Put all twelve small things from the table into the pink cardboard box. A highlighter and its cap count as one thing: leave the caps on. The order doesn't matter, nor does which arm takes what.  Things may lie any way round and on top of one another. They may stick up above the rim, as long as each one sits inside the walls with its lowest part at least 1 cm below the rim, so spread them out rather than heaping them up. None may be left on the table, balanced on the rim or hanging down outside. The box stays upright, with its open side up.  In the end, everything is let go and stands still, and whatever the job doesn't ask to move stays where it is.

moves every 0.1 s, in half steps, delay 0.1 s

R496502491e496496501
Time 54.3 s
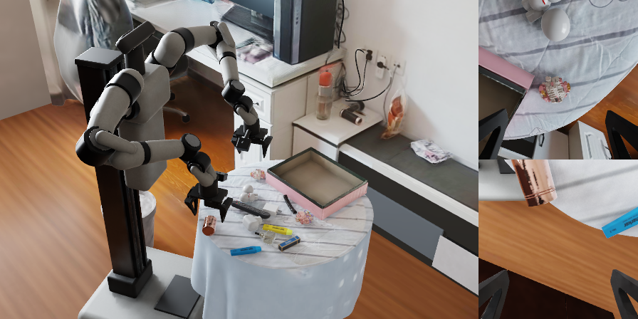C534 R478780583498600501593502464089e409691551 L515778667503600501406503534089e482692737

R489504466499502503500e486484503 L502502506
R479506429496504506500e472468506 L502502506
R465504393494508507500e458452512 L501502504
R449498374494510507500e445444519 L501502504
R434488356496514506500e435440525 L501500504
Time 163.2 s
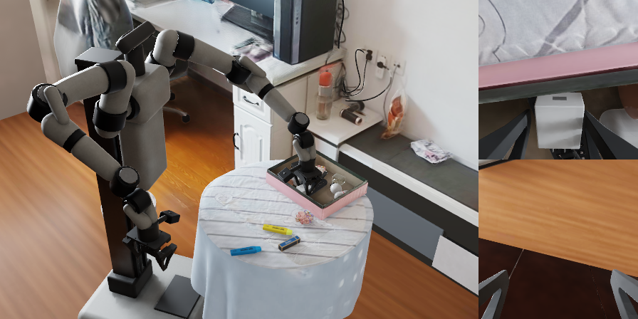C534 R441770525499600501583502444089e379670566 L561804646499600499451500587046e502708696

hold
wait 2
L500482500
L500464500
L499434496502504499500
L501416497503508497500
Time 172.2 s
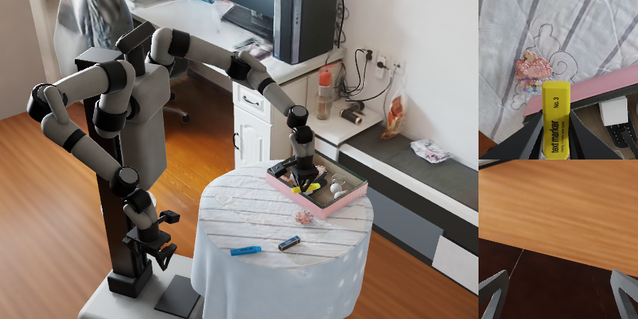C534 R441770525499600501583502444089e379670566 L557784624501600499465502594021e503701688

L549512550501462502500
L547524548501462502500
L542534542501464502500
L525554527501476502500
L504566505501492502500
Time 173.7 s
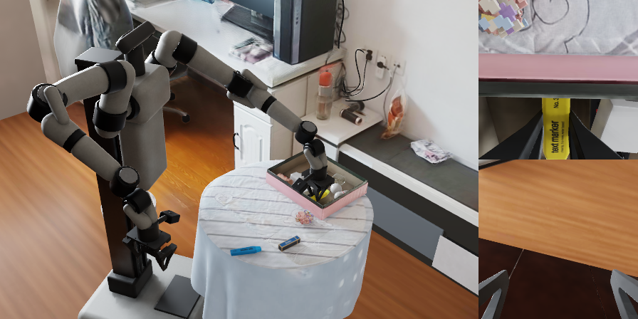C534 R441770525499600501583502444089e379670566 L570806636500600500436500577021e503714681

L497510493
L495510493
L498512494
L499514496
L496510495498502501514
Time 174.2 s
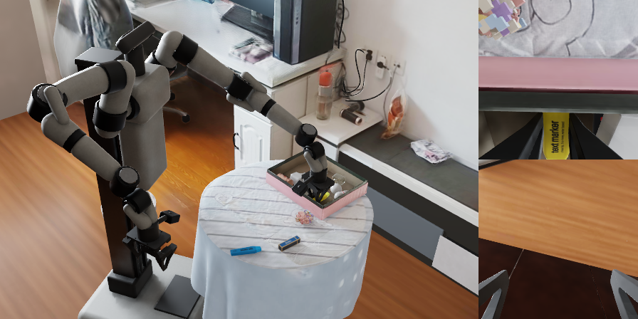C534 R441770525499600501583502444089e379670566 L570808636500600500436500577021e502716679

L495504493498502501514
L498500494500502500510
L498500494
L499500496
hold
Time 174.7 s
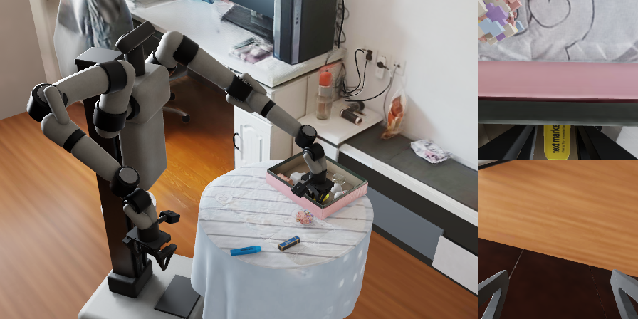C534 R441770525499600501583502444089e379670566 L570809635500600500437500578033e502715680

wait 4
L499480498
L499462498
L506428500
L514406509
L511408506
L504422500
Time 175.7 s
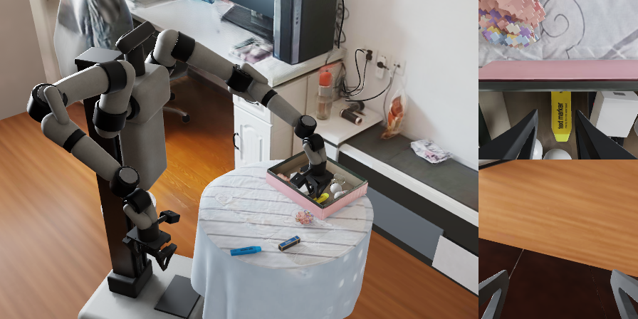C534 R441770525499600501583502444089e379670566 L568796633500600499439501579033e503709684

L485450473499500496505
L472468455497502497505
L466484445495502498505
L467490442
L465494438497502497505
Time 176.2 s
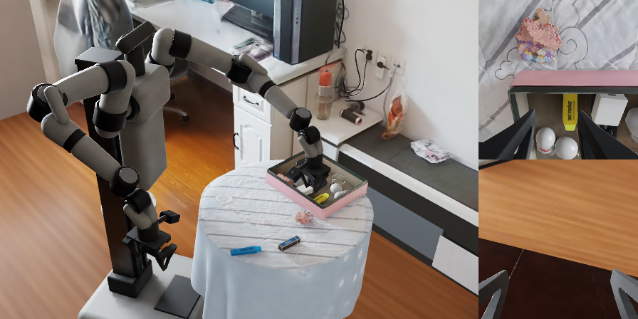C534 R441770525499600501583502444089e379670566 L563786624502600497439503579039e503703686

L460498430495504498500e499510485
L459500426492504497500e499514481
L461508433495502498500
L463512437497502497500
L460514434497504497500
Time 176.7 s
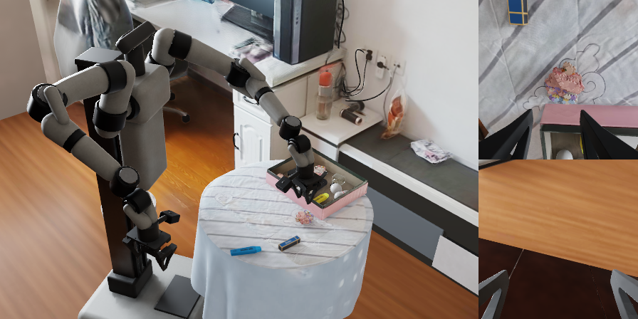C534 R441770525499600501583502444089e379670566 L554786607504600493441508580043e502705681

L459516432495504498500
L460516434495504498500
L474512461
L480514469
L487516473499500498500
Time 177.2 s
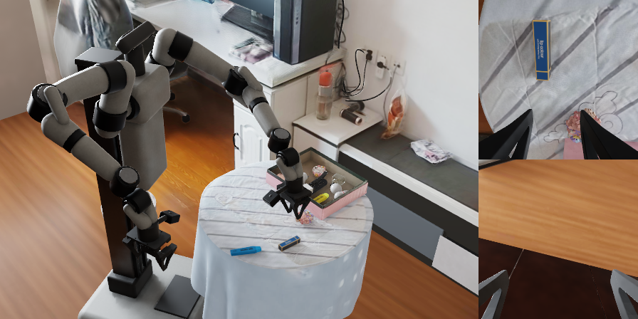C534 R441770525499600501583502444089e379670566 L546789594505599490444512582043e501708674

L481518467
L480510471497502499500
L488508479
L492512486
L491514487
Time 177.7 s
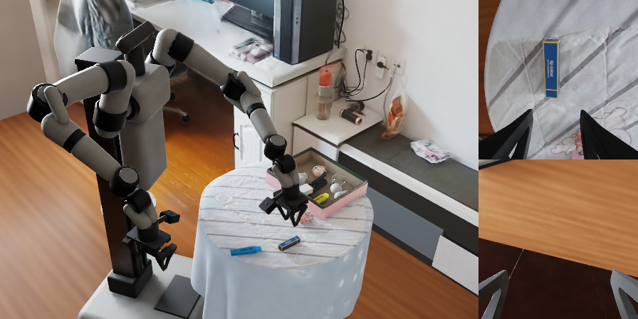C534 R441770525499600501583502444089e379670566 L542792588507599489445513583043e500710670

L491510487
L494506490
L496508491499498498500
L496508491
L494508490
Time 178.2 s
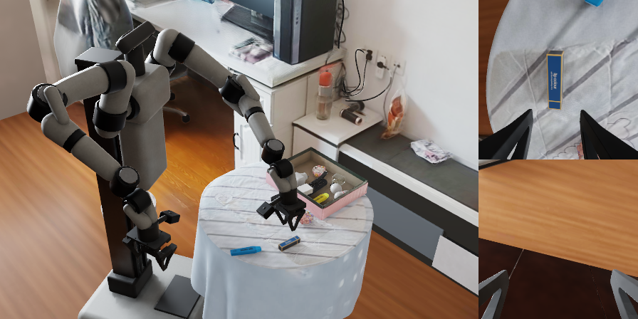C534 R441770525499600501583502444089e379670566 L541793585507599488445513583043e499712667

L495506493
L499504498
hold
L503502503
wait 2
L504520499
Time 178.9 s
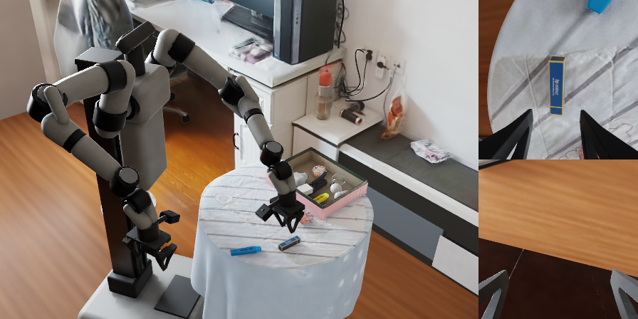C534 R441770525499600501583502444089e379670566 L540794584507599488445514582043e498713665

L503538497
L500552494
L495552487
L494544485
L491536487
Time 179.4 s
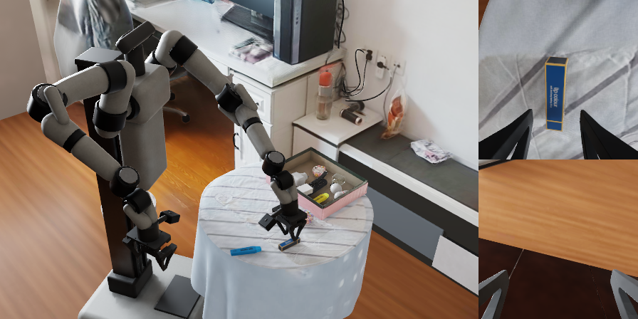C534 R441770525499600501583502444089e379670566 L542804584508599489444513581043e496717661

L494524490496502501495
L495516491498502501495
L496508495498502501494
L495502493498502501494
L496500495498502501494
